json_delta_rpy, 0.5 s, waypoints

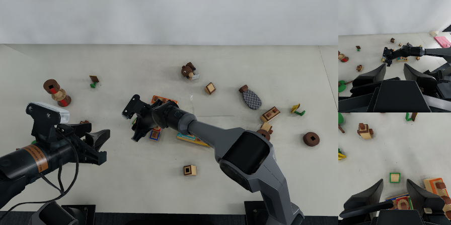R 327 111 55, 25 44 -87, 87 -49 0, 56. L 177 163 364, 61 -45 -65, -39 -89 25, 44. Camera 2 2 849, 42 1 -91, 1 -100 0

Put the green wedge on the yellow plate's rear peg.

{"right": {"position": {"x": 6.8, "y": 13.3, "z": -25.2}, "rotation": {"roll": 0.0, "pitch": 0.3, "yaw": -0.5}, "grip": 0.56}, "left": {"position": {"x": -0.5, "y": 1.1, "z": 2.6}, "rotation": {"roll": -0.3, "pitch": -0.2, "yaw": 0.2}, "grip": 0.45}}
